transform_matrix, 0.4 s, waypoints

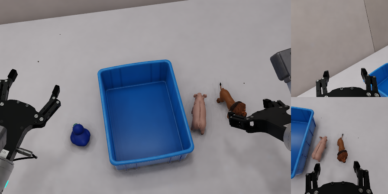R 515 -217 131, 72 14 -68, 17 -99 -2, 72. L 596 176 218, 87 -47 11, -44 -87 -22, 72. Camera 211 53 750, 51 -10 -85, -20 -98 0
right matrix: 0.668 0.170 0.724 0.515 0.103 -0.985 0.137 -0.217 0.737 -0.017 -0.676 0.131; gripper: 0.072
left matrix: -0.201 -0.443 0.873 0.596 -0.146 -0.868 -0.474 0.176 0.969 -0.223 0.110 0.218; gripper: 0.072

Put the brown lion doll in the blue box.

right matrix: 0.769 0.145 0.622 0.513 0.112 -0.989 0.092 -0.224 0.629 -0.001 -0.777 0.124
left matrix: -0.199 -0.442 0.875 0.596 -0.147 -0.869 -0.472 0.188 0.969 -0.223 0.108 0.217
